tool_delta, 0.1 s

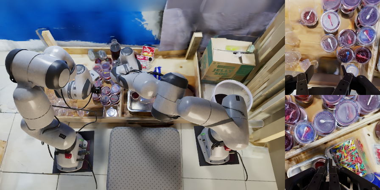R -103 1355 699, -3 100 -1, 41 2 91, 5. L -338 1308 567, 0 100 2, 100 0 7, 67. Camera 1489, 0 92 40, 100 1 0

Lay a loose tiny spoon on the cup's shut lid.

R494462488498497503495 L522473488500498502500
